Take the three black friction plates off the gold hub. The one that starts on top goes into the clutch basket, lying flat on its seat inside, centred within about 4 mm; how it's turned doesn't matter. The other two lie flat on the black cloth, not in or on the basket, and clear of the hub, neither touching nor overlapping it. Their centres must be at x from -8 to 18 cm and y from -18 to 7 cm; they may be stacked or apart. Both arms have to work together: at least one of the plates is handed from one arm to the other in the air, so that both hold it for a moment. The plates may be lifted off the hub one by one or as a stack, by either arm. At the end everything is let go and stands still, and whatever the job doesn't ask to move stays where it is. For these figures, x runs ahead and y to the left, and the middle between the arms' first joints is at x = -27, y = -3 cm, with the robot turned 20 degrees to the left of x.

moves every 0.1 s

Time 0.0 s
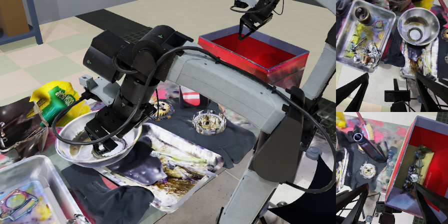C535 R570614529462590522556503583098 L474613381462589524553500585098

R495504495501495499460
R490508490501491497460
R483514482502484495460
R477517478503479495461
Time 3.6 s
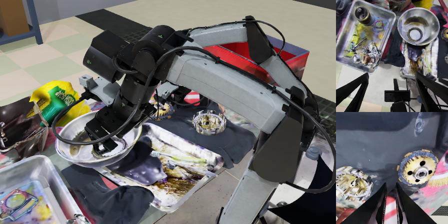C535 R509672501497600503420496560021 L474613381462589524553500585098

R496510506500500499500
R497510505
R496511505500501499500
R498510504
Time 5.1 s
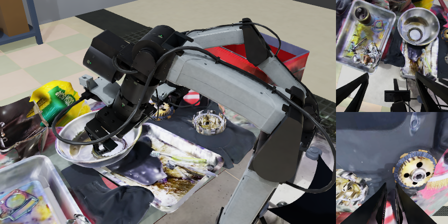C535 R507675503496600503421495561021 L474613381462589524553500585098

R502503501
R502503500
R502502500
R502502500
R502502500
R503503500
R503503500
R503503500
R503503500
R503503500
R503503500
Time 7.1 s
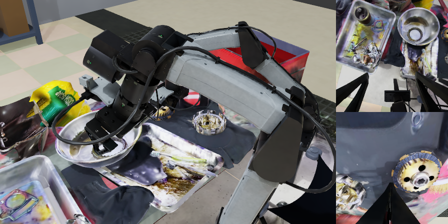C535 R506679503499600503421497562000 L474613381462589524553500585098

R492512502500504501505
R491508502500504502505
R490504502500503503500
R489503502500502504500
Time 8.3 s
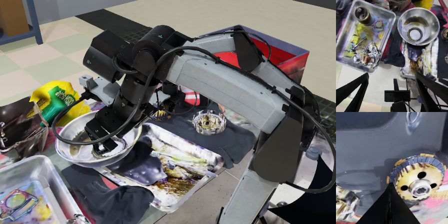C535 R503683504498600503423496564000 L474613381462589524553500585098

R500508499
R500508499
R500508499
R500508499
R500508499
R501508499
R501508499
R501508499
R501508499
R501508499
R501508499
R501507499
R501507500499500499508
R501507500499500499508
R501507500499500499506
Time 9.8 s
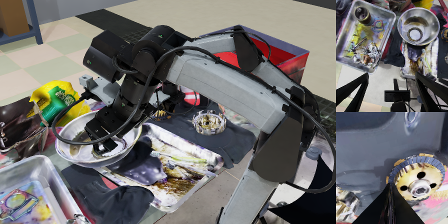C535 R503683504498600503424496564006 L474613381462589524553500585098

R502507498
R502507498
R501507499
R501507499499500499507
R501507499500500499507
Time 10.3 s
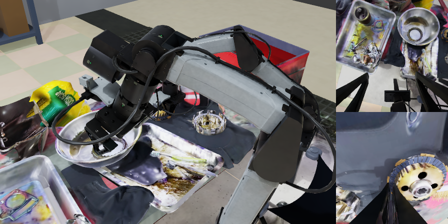C535 R503683504498600502424497564011 L474613381462589524553500585098

R500507499500500499505
R499507500
R499507501
R499507501
R499507501
R499507500
R499507500
R499507501
R499507501
R499507501
R499507500
R499507501
R500498500
R501489500500500501500
R500480500501500503500
R498472501501500506500
R496465501502500508500
R495457501502500509500
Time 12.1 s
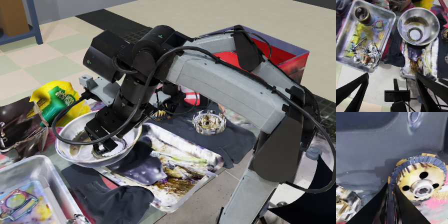C535 R503683503498600502424497565013 L474613381462589524553500585098

R502455497502498507500
R507453495501497506500
R512453494501497504500
R512457493501497503500
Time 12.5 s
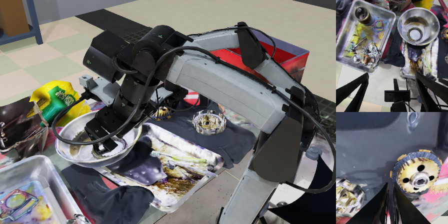C535 R505679504497600503424496565013 L474613381462589524553500585098

R511462493501496503500
R509470495501496502500
R507474497501496502500
R504476500501496503500
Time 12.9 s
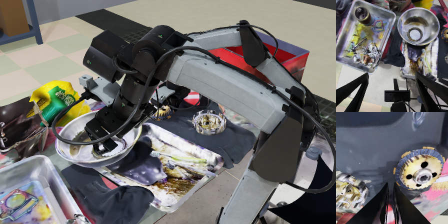C535 R507678503499600503423497564013 L474613381462589524553500585098

R504479501501496503500
R503479501501496503500
R500477501501497504500
R498475501501497505500
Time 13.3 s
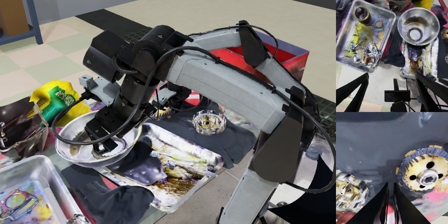C535 R509679503501600503422499563013 L474613381462589524553500585098

R498475501501497505500
R498475500501497505500
R498475500501497505500
R498475500501498505500
R498475500501498505500
R498475500501498505500
R498475500501498505500
R498475500501498505500
R498475500501498505500
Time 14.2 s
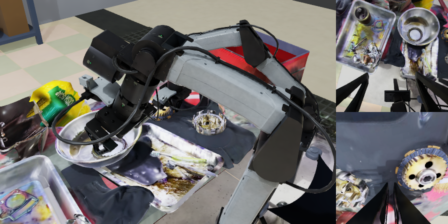C535 R508677503500600504422498562013 L474613381462589524553500585098

R499478500500498504500
R500486500
R500496500
hold
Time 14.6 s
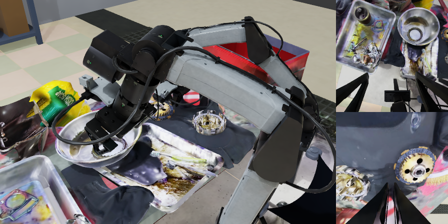C535 R508672503497600504421495561013 L474613381462589524553500585098

hold
R499502499
R499502499
R499503499
R499503499
R499503499
R499503499
R499503499
R499503499
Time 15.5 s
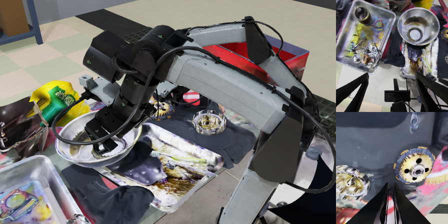C535 R508672503496600504421494561013 L474613381462589524553500585098

R499503499
R500504499
R501505499
R501506499
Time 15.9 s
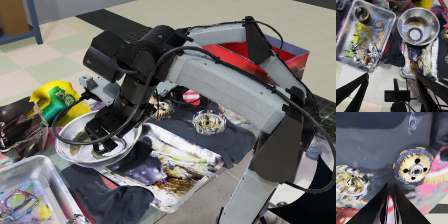C535 R508671503496600505421494561013 L474613381462589524553500585098

R501506499
R498509500500500499491
R494511501500500500491
R492517502
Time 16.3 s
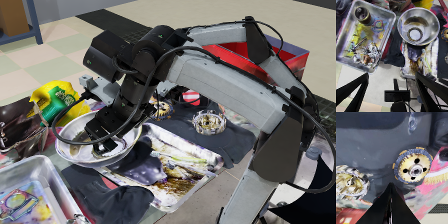C535 R507671503495600505421493561001 L474613381462589524553500585098

R490523502
R490528502500499498500
R490529502500499498505
R491526502500499499505
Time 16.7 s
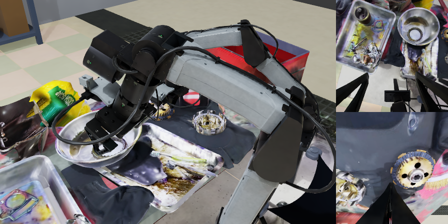C535 R505676504496600504420494560001 L474613381462589524553500585098

R493522502
R493519501
R495519501
R494519501
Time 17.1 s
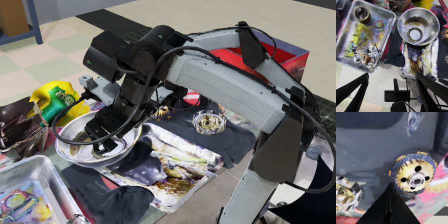C535 R504678504496600505420494560001 L474613381462589524553500585098

R493517501
R494517501
R497516501
R499517501
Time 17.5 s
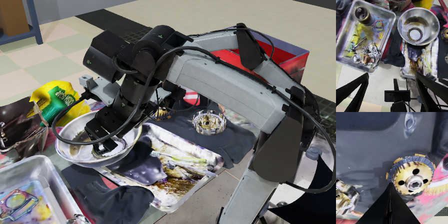C535 R502680504495600505420493560001 L474613381462589524553500585098

R500519500
R502521500499500497500
R504523500499500496500
R504523499499500495500
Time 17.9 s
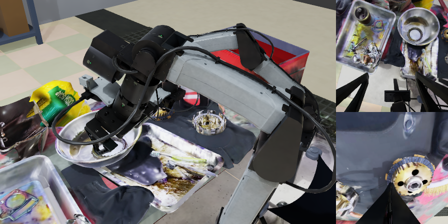C535 R502680504494600505420493560001 L474613381462589524553500585098

R504521499499500496500
R504519499499500496500
R502516500
R503516499
R502515500
R502516500
R502515500
R502515500
R502515500
R502515500
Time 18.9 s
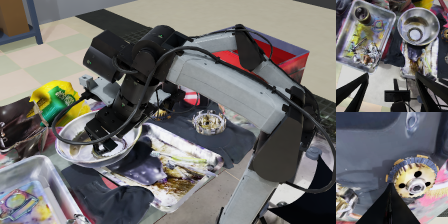C535 R502682504496600505420494560001 L474613381462589524553500585098

R502515500
R502514499
R501510499
R502508499
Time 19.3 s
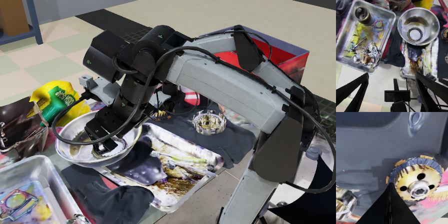C535 R502683504497600504420495560001 L474613381462589524553500585098

R502508499
R502508500
R502508500
R502508500
R502508499
R502508499
R502508499
R502508500
R502508499
R502508500
R502508499500500499508
R502508499500500499508
R503508499500500498505
R502508500
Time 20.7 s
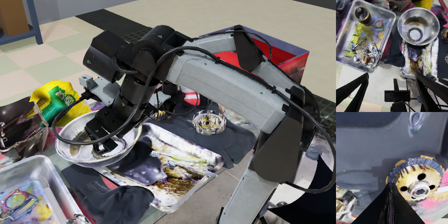C535 R502683504497600504420495560006 L474613381462589524553500585098

R502507500
R502507500
R502507501500500499508
R502507501500500499508
R501507501501500499505
R500505501
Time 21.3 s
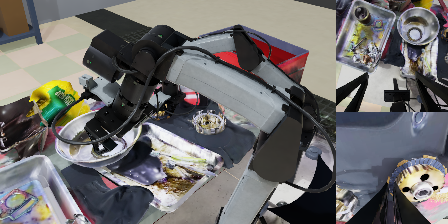C535 R503684504498600503420496560013 L474613381462589524553500585098

R499505501
R500506502
R500505502
R500505502
R499505501
R499505501
R500505502
R500505502
R499505502
R499505501
R500505502
R500505502
R500505502
R500505501
R499505501
R500505502
R500505502
R500505502
R499505502
R500505502
R499505502
R499505501
R499505501
R499505501
R500505502
R499505502
R499505501
R499504501500500500486
R499504501500500500486
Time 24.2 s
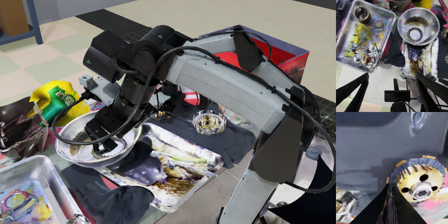C535 R503684504497600504420495560008 L474613381462589524553500585098

R501504501500500499492
R501504500500500499492
R501504500500500499492
R502497500
R502490500500500501492
R500480500501500503492
R499471500501500505492
R497459501502500508492
R496448501502500511492
R495435501503500514492
R494426502503500516492
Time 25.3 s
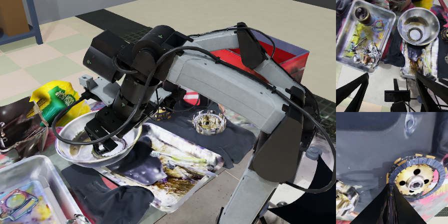C535 R502678504492600505420491559008 L474613381462589524553500585098

R502430494502498513492
R512439486501496508492
R525454476500493504492
R533465468499491502492
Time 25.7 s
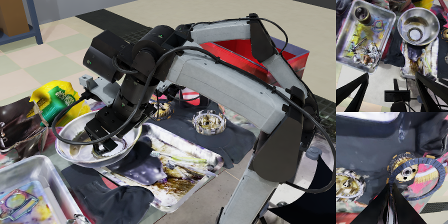C535 R506667502487599505419486557008 L474613381462589524553500585098

R528471470499492502492
R525471473499492504492
R525473476499492505492
R524475480499494505492
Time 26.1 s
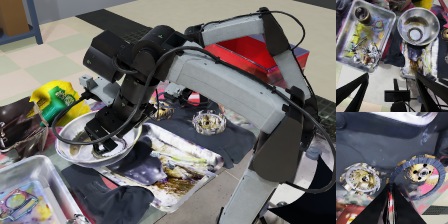C535 R517666494492600504414491551008 L474613381462589524553500585098

R527473482498494505492
R529473485498495506492
R527476488498496505492
R530476489498496505492
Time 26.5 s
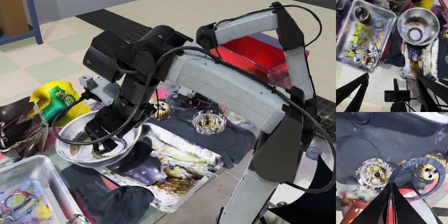C535 R526664491492600503412492547008 L474613381462589524553500585098

R533477488497496505492
R530480489497496504492
R532479489497496504492
R534480489497496503492
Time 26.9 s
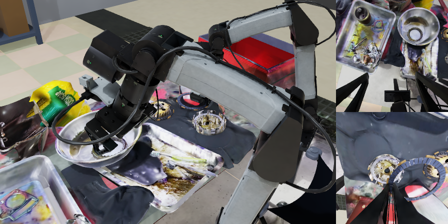C535 R537663489493600501411493545008 L474613381462589524553500585098

R532483490497497502492
R532486489497497501492
R531491490497497500492
R533495490497496499492
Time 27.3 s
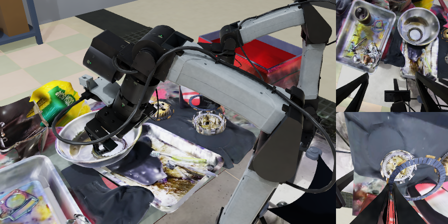C535 R547664488496600499410496544008 L474613381462589524553500585098

R522491491498497500492
R511494493498497500492
R505497494498498499492
R505502494498498498492
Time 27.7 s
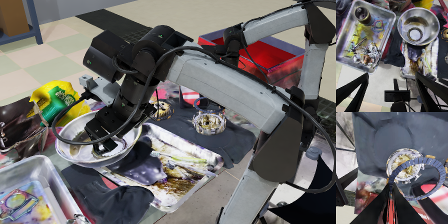C535 R550664487497600499410498543008 L474613381462589524553500585098

R505505494498499497492
R504505494498499497492
R503503495498499498492
R502502495498499498492
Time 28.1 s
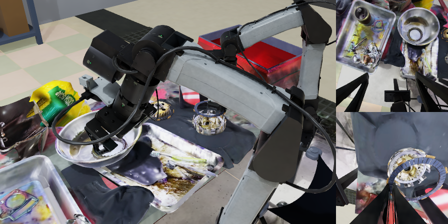C535 R551668487502600498409502542008 L474613381462589524553500585098

R503502495498499498492
R503502495498499498492
R503498495
R503496495
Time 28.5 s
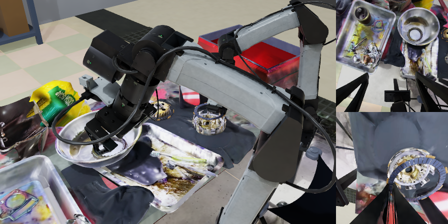C535 R551671487504600498410505542008 L474613381462589524553500585098

R503494495
R503494495
R503494495
R503494495
R503494495
R503494495
R503494496
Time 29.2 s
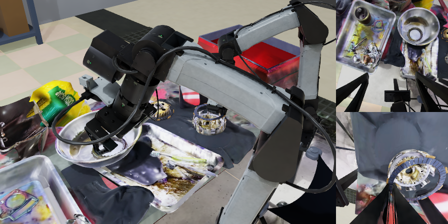C535 R551671486504600497409505542008 L474613381462589524553500585098

R503494498
R503494499
R502494499
R502494500
R502494500
R502494500
R502494500
R502494500
R502494500
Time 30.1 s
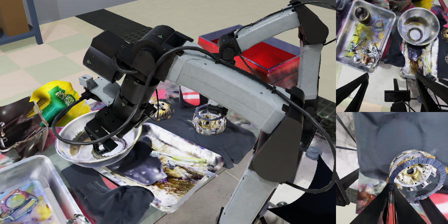C535 R551670486505600497409506541008 L474613381462589524553500585098

R501495500
R500496500
R500498500
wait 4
R499505500500500499492
R499512500500500497492
R498512500500500497492
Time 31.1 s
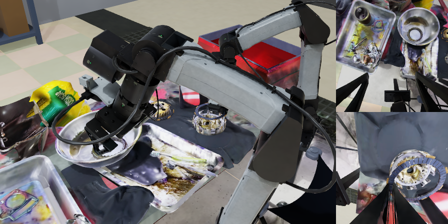C535 R552670485505600497409506541008 L474613381462589524553500585098

R498515500500500496492
R498517500500500495492
R497517500500500496492
R497516500500500497492
